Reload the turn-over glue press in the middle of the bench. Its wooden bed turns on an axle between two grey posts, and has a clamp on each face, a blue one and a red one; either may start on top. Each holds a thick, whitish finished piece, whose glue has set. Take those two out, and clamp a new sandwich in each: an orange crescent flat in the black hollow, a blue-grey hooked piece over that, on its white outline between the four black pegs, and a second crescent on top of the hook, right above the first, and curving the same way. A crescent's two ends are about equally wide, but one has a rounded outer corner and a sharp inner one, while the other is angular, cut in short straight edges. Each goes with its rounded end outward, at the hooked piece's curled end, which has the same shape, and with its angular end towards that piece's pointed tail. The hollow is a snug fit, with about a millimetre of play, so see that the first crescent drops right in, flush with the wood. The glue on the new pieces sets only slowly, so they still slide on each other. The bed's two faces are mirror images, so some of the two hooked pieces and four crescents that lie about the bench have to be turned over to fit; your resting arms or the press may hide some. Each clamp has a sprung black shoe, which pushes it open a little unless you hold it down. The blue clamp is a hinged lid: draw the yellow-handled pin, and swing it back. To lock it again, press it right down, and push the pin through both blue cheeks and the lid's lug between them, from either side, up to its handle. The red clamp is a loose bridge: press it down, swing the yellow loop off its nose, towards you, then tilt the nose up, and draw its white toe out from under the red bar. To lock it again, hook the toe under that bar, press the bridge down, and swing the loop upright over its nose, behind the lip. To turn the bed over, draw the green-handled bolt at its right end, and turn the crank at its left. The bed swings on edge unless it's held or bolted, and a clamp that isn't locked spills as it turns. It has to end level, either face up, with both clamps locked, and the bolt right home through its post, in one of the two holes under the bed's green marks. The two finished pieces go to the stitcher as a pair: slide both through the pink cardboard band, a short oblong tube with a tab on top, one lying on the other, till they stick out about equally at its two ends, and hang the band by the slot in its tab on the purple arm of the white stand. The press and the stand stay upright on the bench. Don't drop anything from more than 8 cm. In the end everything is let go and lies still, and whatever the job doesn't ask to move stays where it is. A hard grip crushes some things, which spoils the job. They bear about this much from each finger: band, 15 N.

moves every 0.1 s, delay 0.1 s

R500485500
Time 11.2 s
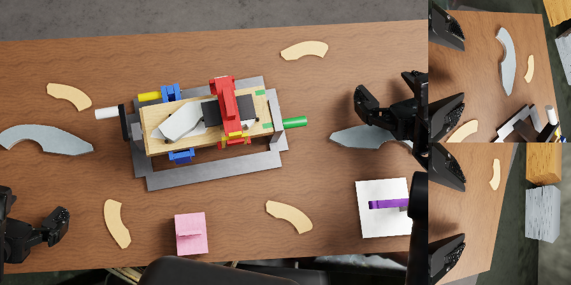C578 R581753340478559578596498529083e578712209 L414754277513582556597500476083e417696165

R500470500
R501459503
R500459503e517495508
R499475502e514495504
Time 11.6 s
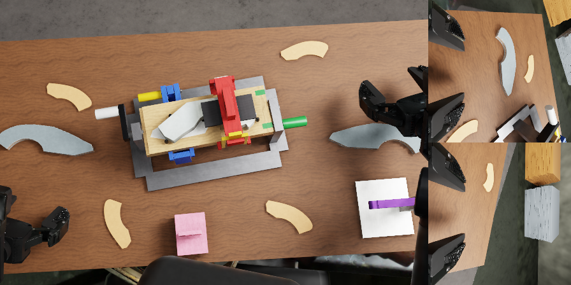C578 R581743339478560577596498528083e580711210 L414754277513582556597500476083e417696165

R502490501
hold
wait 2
R495496503501498500500e500500502
R480486513504494501500e500500509
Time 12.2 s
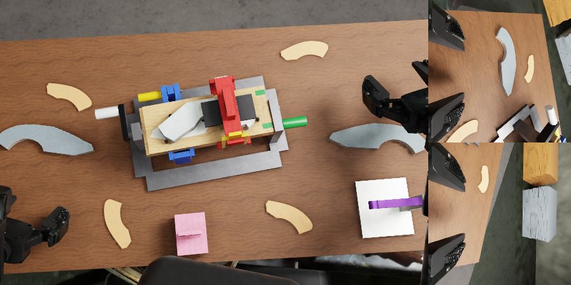C578 R581738340478559578596498529083e583710212 L414754277513582556597500476083e417696165

R457471526509488502500e500500519
R434455534513481502500e499500528
R415441535516475501500e499498537
R401429530519470500500e499495544
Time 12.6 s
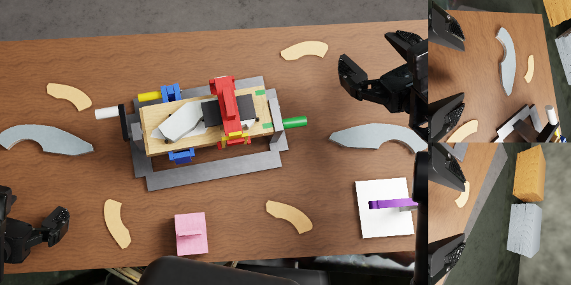C578 R561724350460547579588495548083e583710220 L414754277513582556597500476083e417696165

R389421518521466498500e498491549
R382419501523463495500e498486553
R380421482524459492500e498481556
R386431462524457488500e498475557
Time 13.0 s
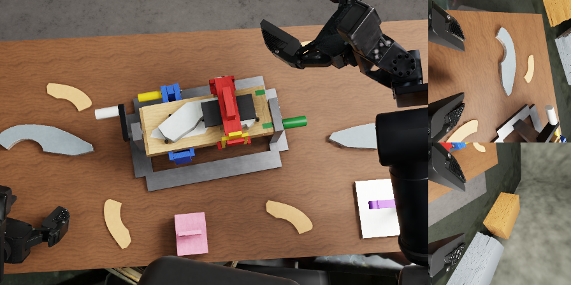C578 R515692353425527560553471580083e583705240 L414754277513582556597500476083e417696165

R398446446525457484500e498469556
R413466435525457480500e499464552
R433487430525459476500e500459549
R456507433525461472500e501455545
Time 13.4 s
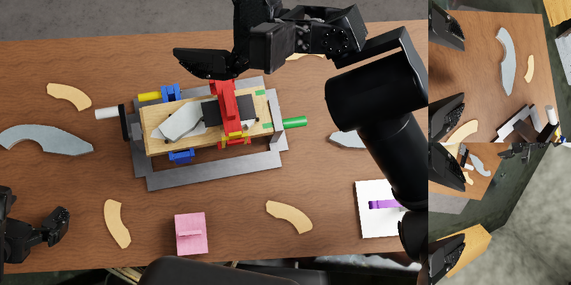C578 R475673329408535516489437577083e582693261 L414754277513582556597500476083e417696165

R478523442524464469500e501452540
R500533456523468467500e501450534
R520538471522471466500e502450528
R535538486521475466500e503451522
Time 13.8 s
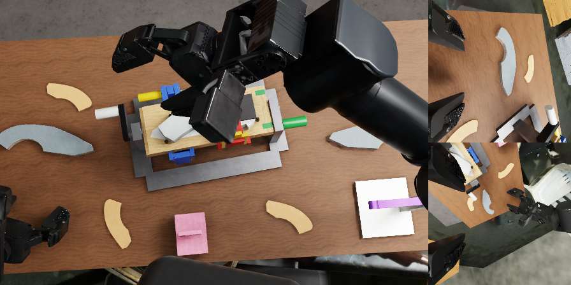C578 R469683307431572490429437532083e582674276 L414754277513582556597500476083e417696165

R546533500519480467500e504453517
R551526509517483469500e504457512
R552518516515487473500e504462508
R549511519512490476500e504467505
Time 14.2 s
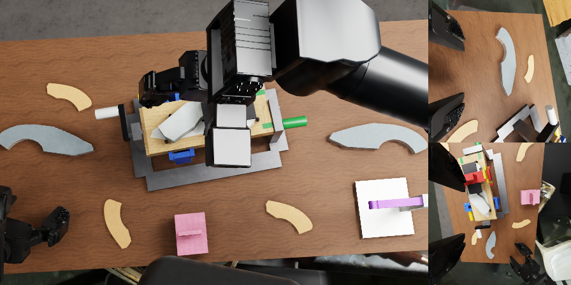C578 R488695306472596498404472495083e584656283 L414754277513582556597500476083e417696165

R542505518510492480500e503473503
R531501514507495486500e502480501
R519500509504498492500e502489500
R508500504502499497500e501495500
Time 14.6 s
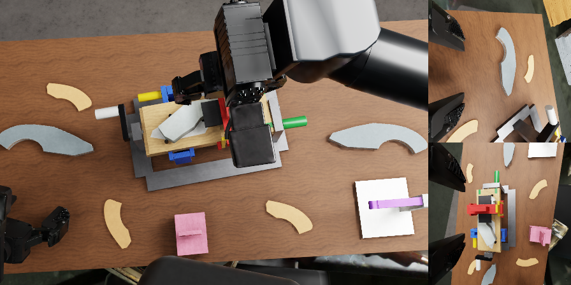C578 R503697312496600509401498483083e585647284 L414754277513582556597500476083e417696165

R503500502
hold
hold
hold
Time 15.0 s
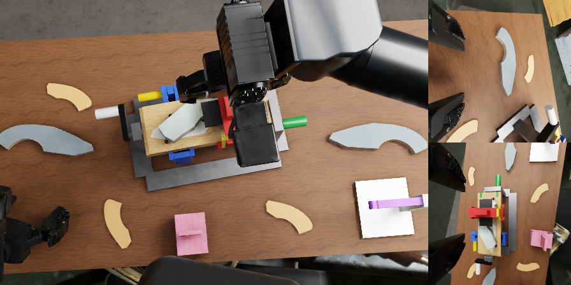C578 R504697313498599510402499483083e585646284 L414754277513582556597500476083e417696165

R500506502500500499484
R500512503500500499484
R499516501500500500470e501491500
R499516500500500500476e502487500
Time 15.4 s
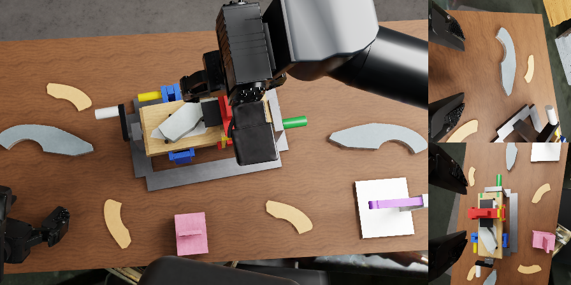C578 R504700313498599510402500483070e585646284 L414754277513582556597500476083e417696165

R503514503500500499469
R501515503500500499479
R501516503500500499485
R499517501499500500494e498494501
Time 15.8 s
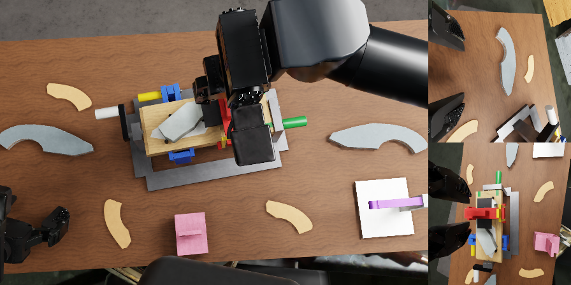C578 R505706315498599511401500483038e586644284 L414754277513582556597500476083e417696165

R499518501e498493501
R502516503
R500510501
R499509500
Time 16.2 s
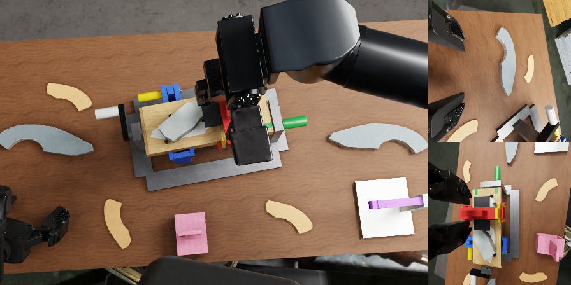C578 R505713316498599510401500483034e585643284 L414754277513582556597500476083e417696165

R499510501
R500511500
R499508500
R499506500e497497501
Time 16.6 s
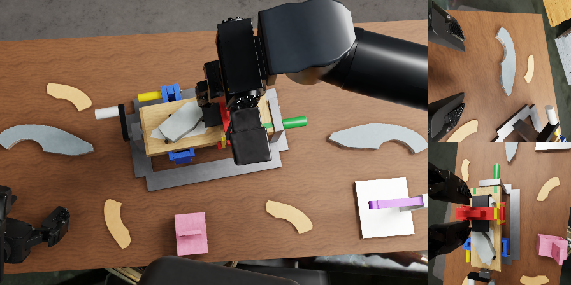C578 R505716316498599510401500483034e585644284 L414754277513582556597500476083e417696165

R499506500e498496501
R500503500500499499466
R499501500500499499466
R499499500501500500475
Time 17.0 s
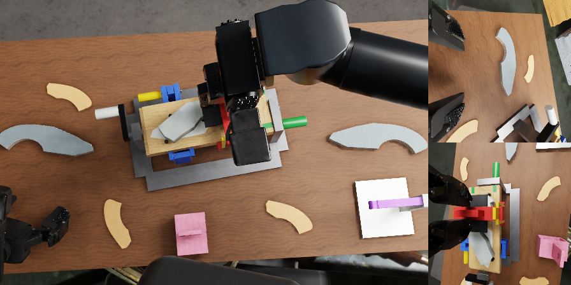C578 R504718316498600510402500482020e584644285 L414754277513582556597500476083e417696165

R500500500501500500487
R500500500500500500487
R500500501500500500487
R500502500
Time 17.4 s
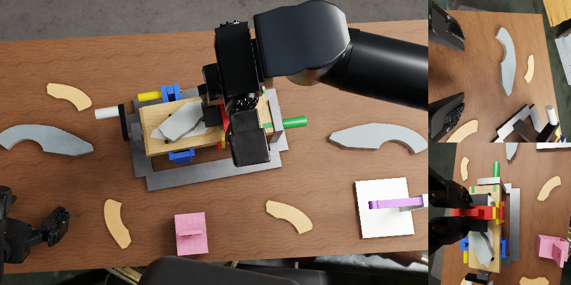C578 R504718316498599510402500482014e584644285 L414754277513582556597500476083e417696165

R500503500
R500505500
R500507500501500500490
R500505500
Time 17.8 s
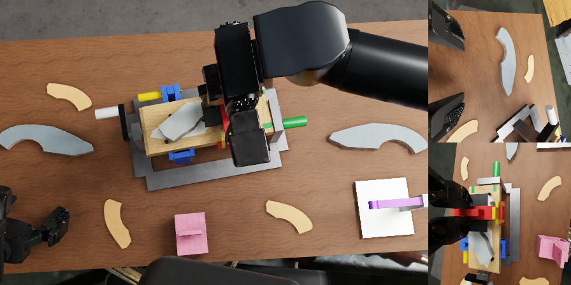C578 R504718316498599511402500482014e584644285 L414754277513582556597500476083e417696165

R501503499
R501503499
R500503500
R500502500
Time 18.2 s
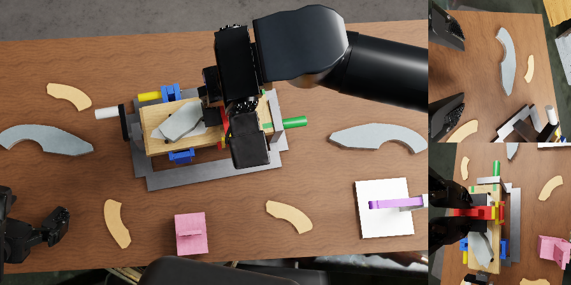C578 R504719316498599511402500482014e584644285 L414754277513582556597500476083e417696165

R501502499
R501502499
R500502500
R500503500 L497500499e498498499
R501502500 L490498498500502503500e491494498
R501502499 L479496496499503507500e481486496
R500502499 L471493495499505510500e471479495
R500502500 L465488497500508512500e464471495
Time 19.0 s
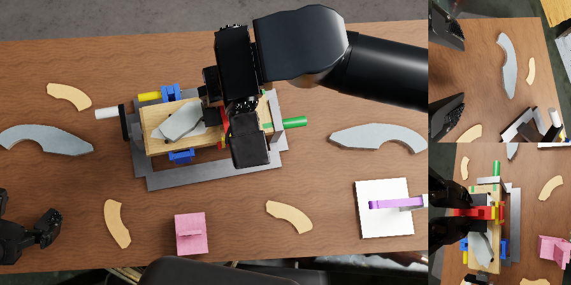C578 R504719316498599511402500482014e584644285 L409752277510583555596506473083e411692165

R501502500 L463484500500510514500e458464498
R501502499 L465479506500512515500e454458504
R500502499 L473475513501515514500e452454512
R500502500 L484471521502518513500e453450520
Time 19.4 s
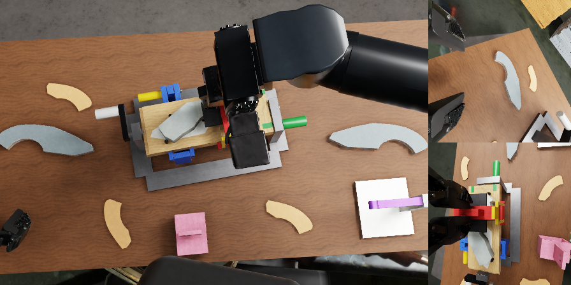C578 R504719316498599511402500482014e584644285 L396745279503584555588524459083e395677166

R501502500 L499471528502520511500e454449530
R501502499 L518471535503522509500e458451541
R500502499 L538473539504524506500e464455550
R500502500 L558477538504526502500e471460557
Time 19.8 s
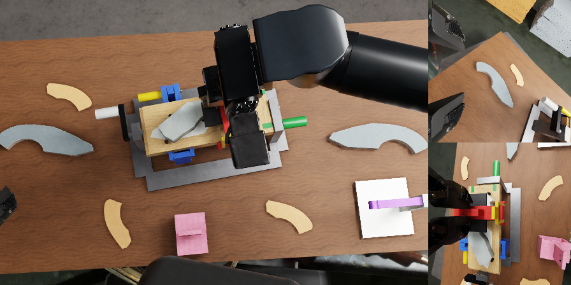C578 R504719316498599511402500482014e584644285 L399732292508582557568538437083e377658179

R501502500 L575481534503526498500e478468563
R501502499 L589484526503526494500e486477566
R500502499 L600485517503525491500e493485566
R500502500 L605486506501523488500e500494565
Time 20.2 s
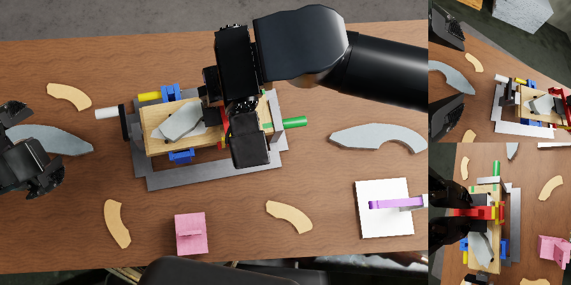C578 R504719316498599511402500482014e584644285 L432724305533577554543539418083e369646204

R501502500 L606484496500521485500e506502561
R501502499 L600481489500519484500e510507554
R500502499 L590480484499516485500e513510548
R500502500 L577479482498513486500e514512540
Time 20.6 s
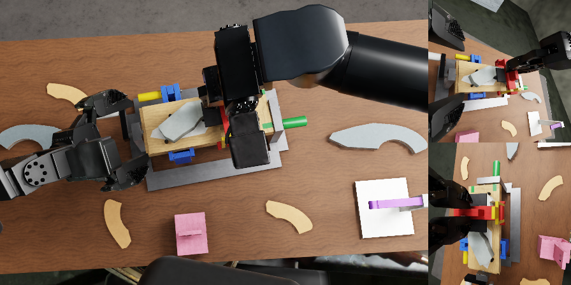C578 R504719316498599511402500482014e584644285 L474717303563566541525533409083e371646227

R501502500 L562480483498510488500e513512531
R501502499 L545484487499507491500e510510521
R500502499 L526490492499504494500e506506512
R500502499 L510496497e502503504
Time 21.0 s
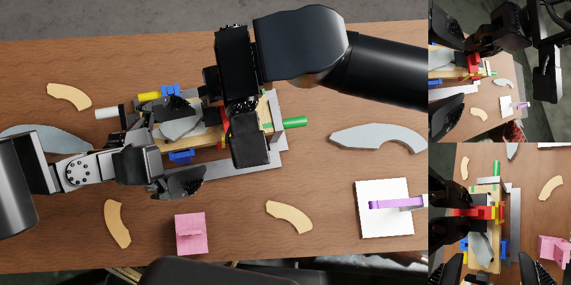C578 R504719316498599511402500482014e584644285 L497709297577556530517527405083e375650239

R501502499
R501502499
R500502499
R500503500
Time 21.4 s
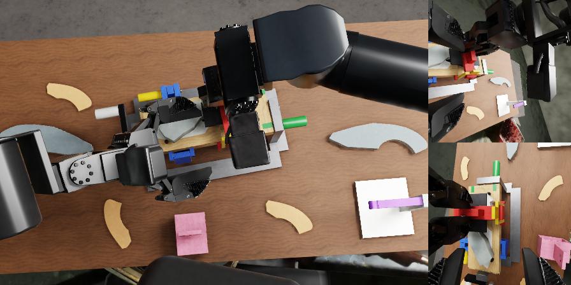C578 R504719316498599511402500482014e584644285 L499709296578555529517527405083e376650240

R501503500
R501502499
R501502499
R501502499
R500502499 L501502501500500500483
R500502500 L503503501500500500483
R501502499 L504503501500500500469
R501502499 L504504501500500500476
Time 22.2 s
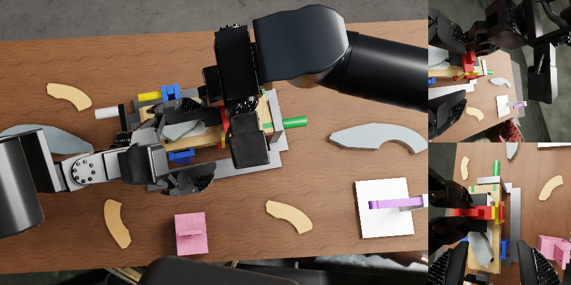C578 R504719316498599511402500482014e584644285 L500709297578555530517527405068e376651241

R501502499 L503505501500500500468
R501502499 L503505500500500500478
R500502499 L504504500500500500470
R500502500 L505504500500500500479
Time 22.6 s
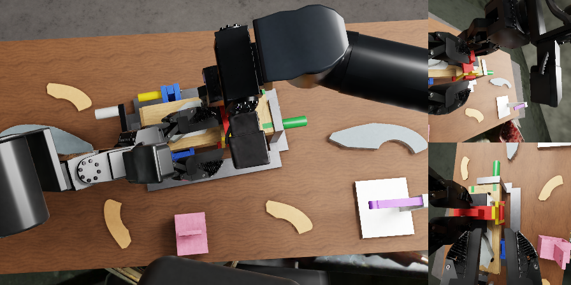C578 R504719316498599511402500482014e584644285 L501711298578555530517527405034e377652243

R501502500 L507507502499500500487
R501502499 L509510502499500501495
R501502499 L508509502
R501502499 L506506500
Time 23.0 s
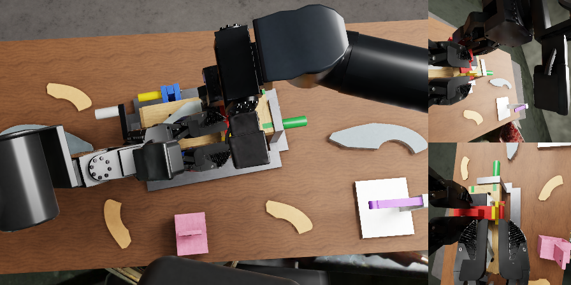C578 R504719316498599511402500482014e584644285 L504713299578555530518527405018e379653246

R501502499 L504505500
R500502499 L503504494505500501500
R500502499 L502503488510500502500
R501502499 L502503485508501501500
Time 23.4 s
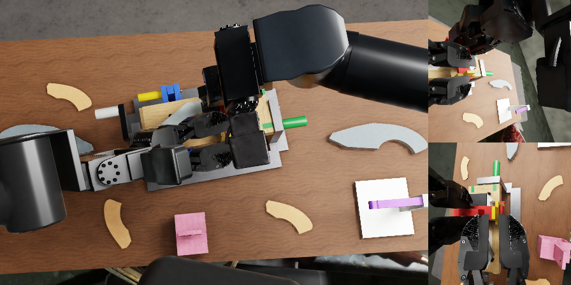C578 R504719316498599511402500482014e584644285 L506714299577554534518533407017e380655247

R501502499 L502505485508501501500
R501502499 L502506485510500502500
R500502500 L502506485507501502500
R500502500 L502506486507501502500
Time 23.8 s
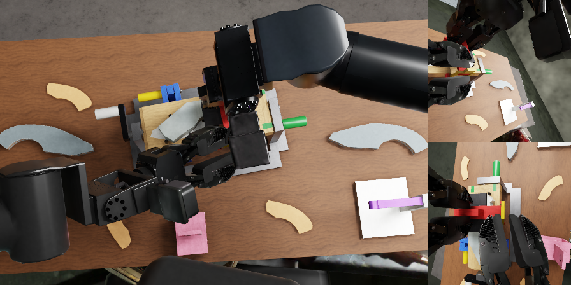C578 R504719316498599511402500482014e584644285 L506715294576551541517546413017e380657246

R501502499 L502507487510500502500
R501502499 L503508485508501502500
R501502499 L502509485508501502500
R501502499 L502509488509501502500
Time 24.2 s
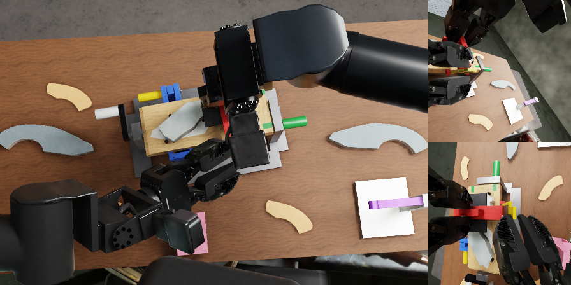C578 R504719316498599511402500482014e584644285 L507717290574547548515558420017e380659245

R501502499 L502510486507501502500
R500502500 L501506491503500501500
R500502500 L501503494
R501502499 L501501498
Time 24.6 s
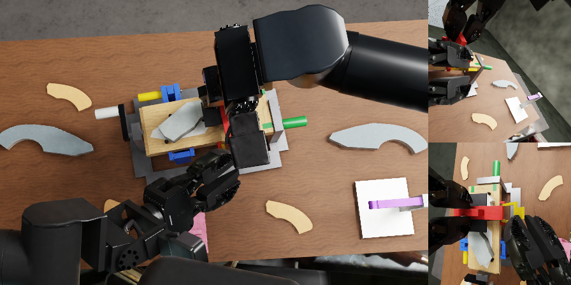C578 R504719316498599511402500482014e584644285 L507720287573544552514565425017e381662245

R501502499
R501502499 L497498497
R501502499 L494497495
R501502499 L493496494
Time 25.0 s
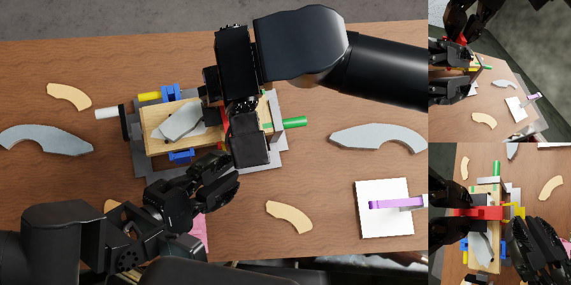C578 R504719316498599511402500482014e584644285 L507720286573544552514565425017e381662245

R501502499 L494496494
R501502499 L495496495
R501502499 L497498497
R501502499 L494495495
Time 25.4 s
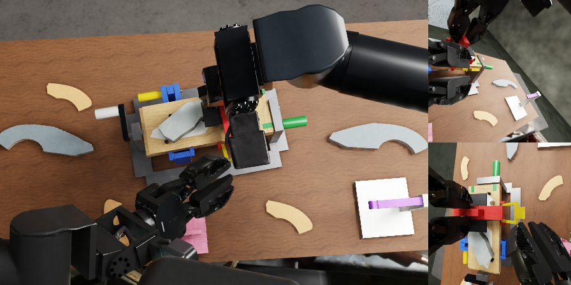C578 R504719316498599511402500482014e584644285 L504718284573544552514565425017e378660241

R501502499 L489492492
R501502500 L491492493500501500517
R501503499 L496494496500501500517
R501503499 L499493499500500500529
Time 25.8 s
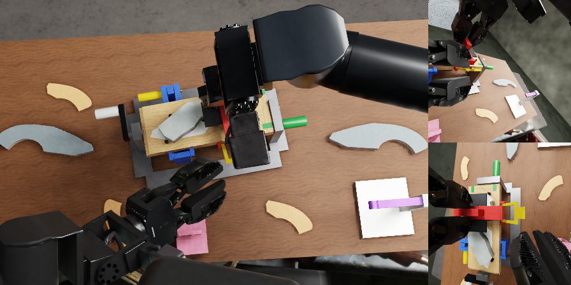C578 R504719316498599511402500482014e584644285 L501716282574544551513565425025e376658237

R501502499 L500493499500500500521
R501502499 L500495500501500500514
R501502499 L499498500501500500505
R501502499
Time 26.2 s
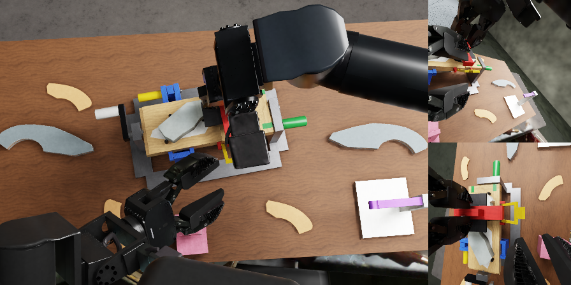C578 R504719316498599511402500482014e584644285 L501714282574544551513565425049e375657236

R501502499
R501502499
R501502499
R501502499
R501502499
R501502499
R500500500498500499490
R500498500495500499490
R500496502491500498490
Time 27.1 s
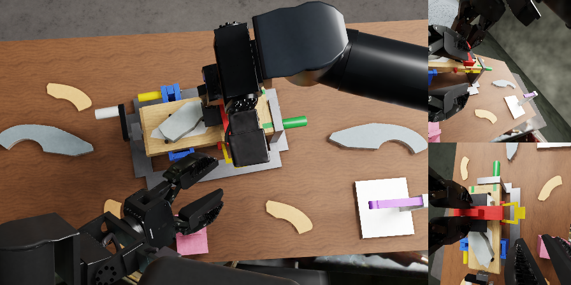C578 R504718316499600509402500482014e583644285 L501714282574544552514565425049e375657236

R500495503489500498490
R500495503489500498490
R500496501489500498490
R501497498494500498490
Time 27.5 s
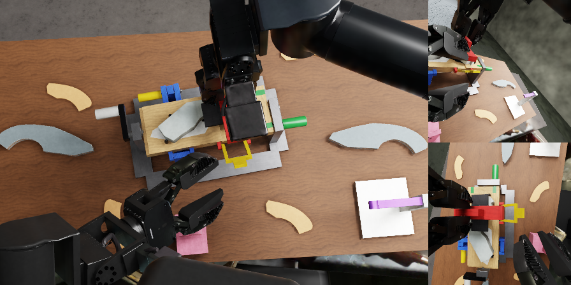C578 R504716317501600494402500482014e577642287 L501714282574544552514565425049e375657236

R502497495e501489500
R501490494e504484499
R503482499
R511472504
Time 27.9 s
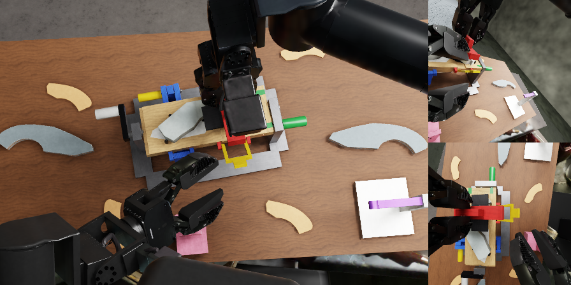C578 R504713315503599490402501482014e576639287 L501714282574544552514565425049e375657236

R519465507
R524460511
R526460511e513470492
R515476508e507476495
